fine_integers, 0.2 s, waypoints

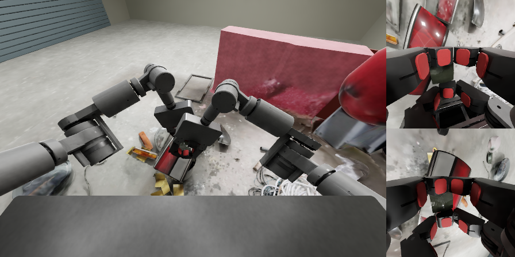R 483 72 345, -4 42 -91, 4 91 41, 1. L 594 22 339, 5 -26 -96, -5 -96 26, 0. Base. Camera 136 2 995, 64 0 -77, 0 -100 0
48251,7196,34521,-485,-30225,-6573,119,59360,2206,33889,28767,-684,814,0,0,0,0

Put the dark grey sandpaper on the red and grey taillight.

48248,7175,34556,-481,-30234,-6567,0,59360,2184,33912,28761,-678,808,0,600,852,-27
